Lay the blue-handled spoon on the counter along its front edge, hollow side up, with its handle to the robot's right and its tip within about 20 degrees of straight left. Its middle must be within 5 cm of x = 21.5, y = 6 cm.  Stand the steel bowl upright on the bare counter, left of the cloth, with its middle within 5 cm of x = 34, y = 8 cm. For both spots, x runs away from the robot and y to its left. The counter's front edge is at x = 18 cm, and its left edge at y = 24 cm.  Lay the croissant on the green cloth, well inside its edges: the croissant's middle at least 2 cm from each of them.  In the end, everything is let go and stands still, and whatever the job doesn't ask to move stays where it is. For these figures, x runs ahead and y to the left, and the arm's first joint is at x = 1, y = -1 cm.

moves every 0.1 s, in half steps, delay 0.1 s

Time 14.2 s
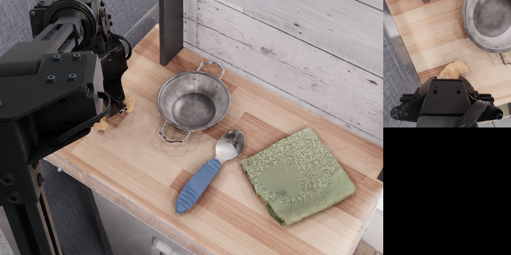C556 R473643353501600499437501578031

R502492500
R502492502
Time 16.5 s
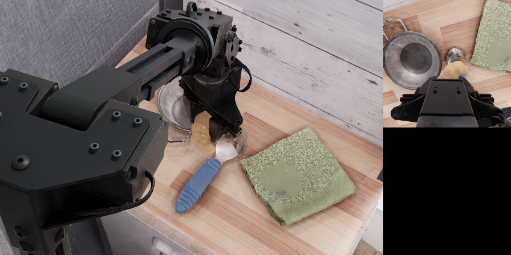C556 R507637340500600499436501577031

R562504477
R578506474
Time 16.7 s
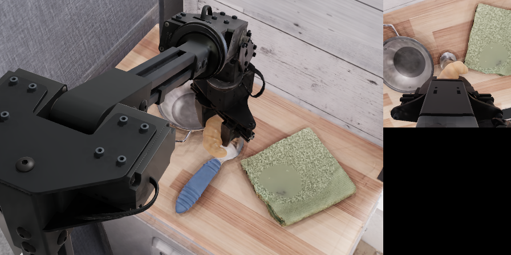C556 R511637338500600500435501576031

R552504480
R550512483
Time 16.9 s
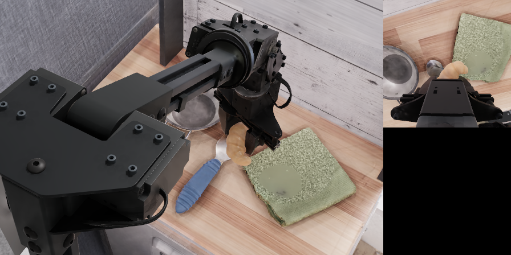C556 R518637335501600500436500577031

R554518480
R558520478
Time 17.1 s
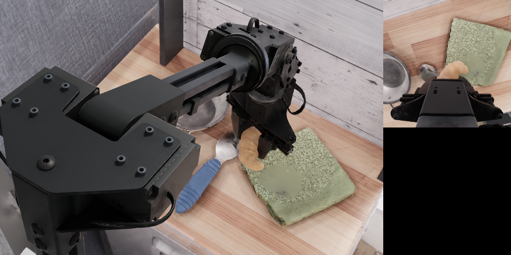C556 R521638334500600500435501576031

R550518483
R531512491
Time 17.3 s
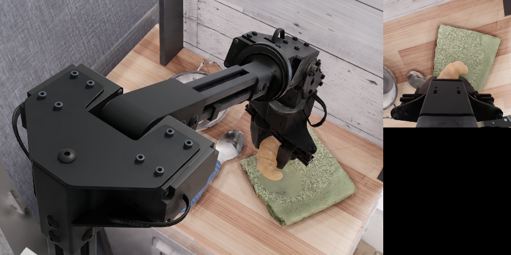C556 R526639332500600499436501577031

R517518492
R512524495
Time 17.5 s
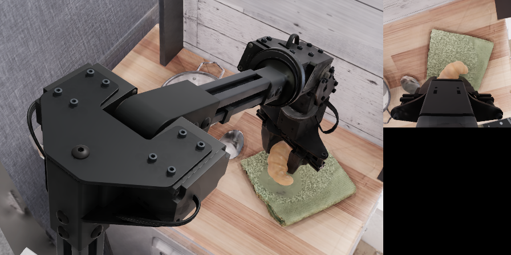C556 R529640331500600499436501577031

R510528495
R510524495
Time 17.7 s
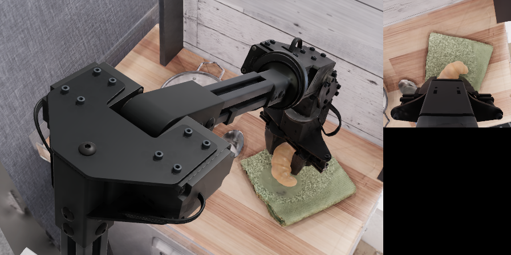C556 R530641331501600500436501577031

R507522493
R505520493
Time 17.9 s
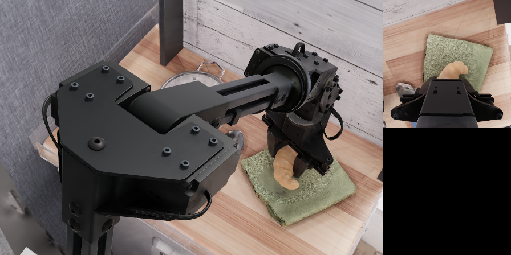C556 R531643331501600500436501577031

R505522491
R505524491
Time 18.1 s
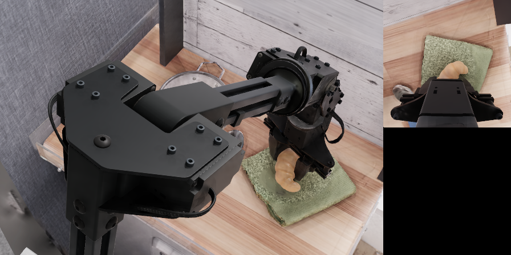C556 R531644331501600500436501577031

R503518494
R500512496
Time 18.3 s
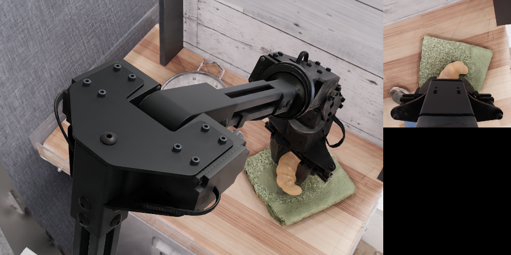C556 R532645331501600500436501577031

R500508498
R500506498
